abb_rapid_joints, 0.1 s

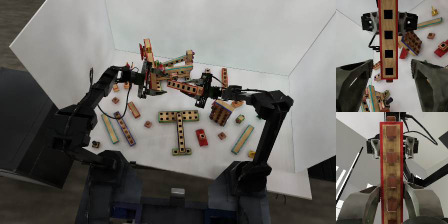R joints 13 21 31 107 105 -6, 303 -6 340, -17 91 38, -76 13 -64, 31. L joints -4 -9 33 -75 70 -27, 318 73 332, 15 -91 -38, -75 15 -65, 56. Camera -197 31 996, 50 3 -87, 7 -100 1
T_ROB_R: MoveAbsJ [13.3,20.8,30.5,107.1,105.3,-5.9], vmax, fine, tool0;
T_ROB_R: g_MoveTo 31.3;
T_ROB_L: MoveAbsJ [-3.8,-8.9,33.4,-74.6,69.9,-27.0], vmax, fine, tool0;
T_ROB_L: g_MoveTo 55.5;

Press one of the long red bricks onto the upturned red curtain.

T_ROB_R: MoveAbsJ [13.3,19.9,30.4,107.1,106.1,-6.0], vmax, fine, tool0;
T_ROB_R: g_MoveTo 0.0;
T_ROB_L: MoveAbsJ [-4.1,-8.8,33.1,-75.0,70.0,-26.7], vmax, fine, tool0;
T_ROB_L: g_MoveTo 55.4;
